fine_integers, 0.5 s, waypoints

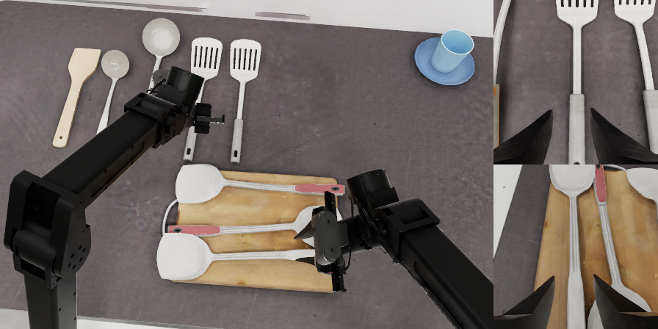R 236 -95 90, -7 64 -76, 100 9 -1, 38. L 508 159 68, 55 0 -84, 0 -100 0, 37. Camera 35 1 854, 43 2 -90, 9 -100 2
23554,-9490,8999,-17181,-18799,-6207,3786,50822,15908,6773,-30063,43,-8968,3716

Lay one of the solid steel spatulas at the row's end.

23565,-9494,8973,-17168,-18796,-6195,3812,49074,15937,10226,-30069,-6,-8984,3746
